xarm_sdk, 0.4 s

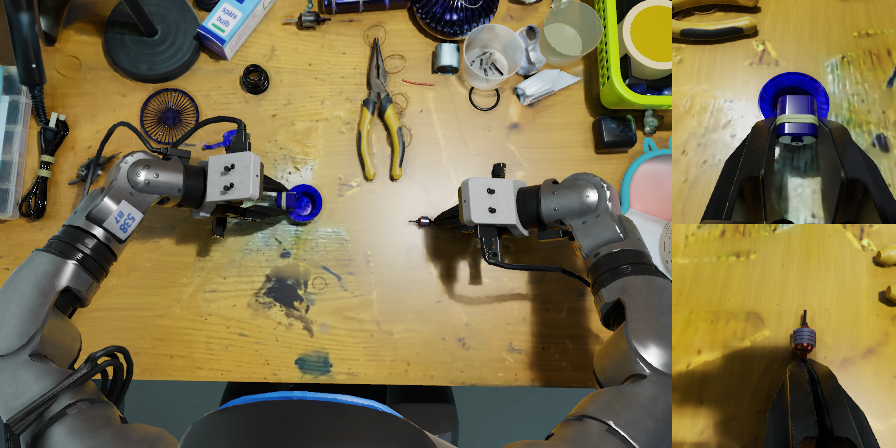R 251 -130 15, -5 77 -64, 100 6 -1, 1. L 268 70 34, -1 -82 -58, -100 -1 2, 22. Camera 137 -1 714, 15 0 -99, 3 -100 0
right.set_servo_cartesian([251.4, -130.2, 14.7, -179.4, -50.3, 93.1])
right.set_gripper_position(11)
left.set_servo_cartesian([267.9, 70.1, 34.2, 178.1, -54.6, -88.1])
left.set_gripper_position(225)

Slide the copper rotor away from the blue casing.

right.set_servo_cartesian([250.5, -131.3, 15.8, -179.4, -50.3, 93.0])
right.set_gripper_position(147)
left.set_servo_cartesian([270.4, 70.0, 36.3, 178.9, -48.4, -90.7])
left.set_gripper_position(112)
